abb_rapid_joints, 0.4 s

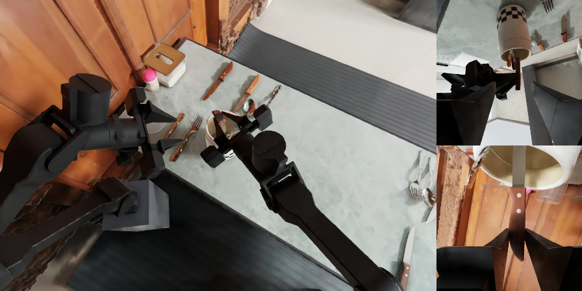R joints 9 127 102 13 -1 165, 305 213 224, 44 88 -20, -89 39 -24, 17. L joints 46 40 54 -53 25 -156, 207 276 259, 66 -50 -56, 65 76 8, 50. Camera 68 81 710, 32 19 -93, 51 -86 0
T_ROB_R: MoveAbsJ [8.7,126.9,102.0,13.5,-1.0,165.5], vmax, fine, tool0;
T_ROB_R: g_MoveTo 17.2;
T_ROB_L: MoveAbsJ [45.9,39.8,54.3,-52.7,24.7,-155.9], vmax, fine, tool0;
T_ROB_L: g_MoveTo 49.6;

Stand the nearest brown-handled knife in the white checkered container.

T_ROB_R: MoveAbsJ [8.3,127.9,100.4,15.9,-1.5,165.3], vmax, fine, tool0;
T_ROB_R: g_MoveTo 0.0;
T_ROB_L: MoveAbsJ [45.7,40.3,54.2,-52.5,24.5,-156.3], vmax, fine, tool0;
T_ROB_L: g_MoveTo 50.7;
